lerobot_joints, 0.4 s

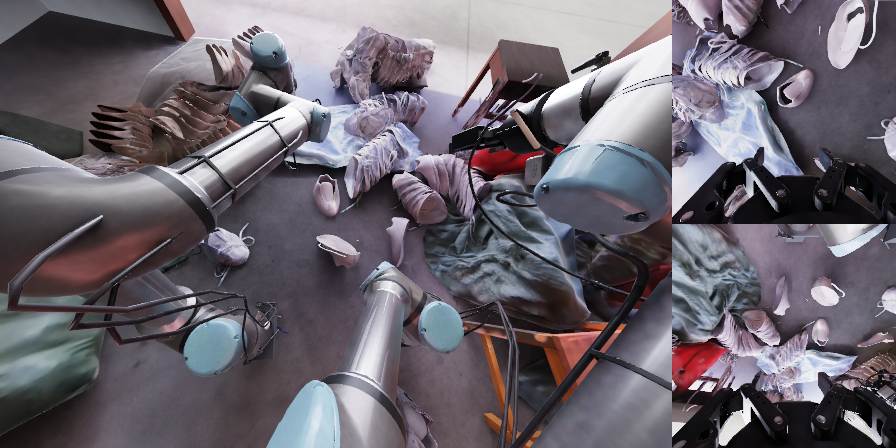R joints 45 -127 111 -94 -70 -41, 370 -323 616, 47 1 -88, 0 100 1, 87. L joints 63 -69 90 -123 -85 -79, 663 98 377, 20 -2 -98, -77 61 -17, 88. Camera 84 2 953, 35 -6 -93, -7 -100 3
{"right_j1.pos": 45.2, "right_j2.pos": -127.3, "right_j3.pos": 110.7, "right_j4.pos": -93.9, "right_j5.pos": -70.2, "right_j6.pos": -40.9, "right_grip.pos": 100, "left_j1.pos": 62.5, "left_j2.pos": -68.7, "left_j3.pos": 90.4, "left_j4.pos": -122.7, "left_j5.pos": -85.5, "left_j6.pos": -79.0, "left_grip.pos": 100}

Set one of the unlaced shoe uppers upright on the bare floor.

{"right_j1.pos": 45.2, "right_j2.pos": -127.3, "right_j3.pos": 110.7, "right_j4.pos": -93.9, "right_j5.pos": -70.2, "right_j6.pos": -40.9, "right_grip.pos": 100, "left_j1.pos": 59.1, "left_j2.pos": -50.6, "left_j3.pos": 84.3, "left_j4.pos": -129.3, "left_j5.pos": -86.8, "left_j6.pos": -98.9, "left_grip.pos": 100}
